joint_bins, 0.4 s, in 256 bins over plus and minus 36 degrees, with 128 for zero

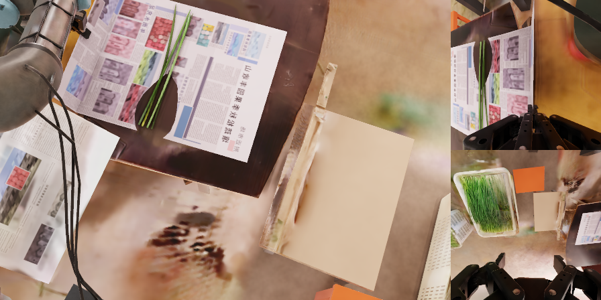R joints 46 -126 111 -95 -69 -42, 380 -329 598, 47 4 -88, -2 100 3, 88. L joints 122 -26 61 -113 -116 25, 620 695 68, 8 -46 -89, -16 87 -47, 2. Camera 163 53 1363, 25 13 -96, 46 -89 0

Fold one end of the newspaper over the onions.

128 128 128 128 128 128 255 117 111 150 110 146 114 0
